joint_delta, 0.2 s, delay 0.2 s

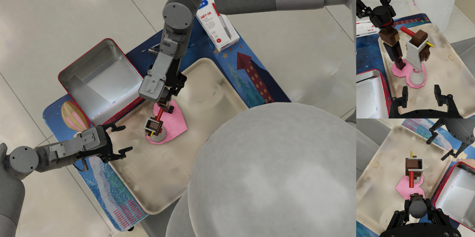R joints 60 37 -88 -91 12 9 65, 311 -30 223, -28 43 -86, 82 57 1, 28. L joints -51 47 100 -71 -35 -28 -51, 286 114 155, -23 -79 -57, -96 28 0, 48. Camera 107 74 1241, 13 -9 -99, -59 -81 0

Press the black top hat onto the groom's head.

R504502500495501505506489
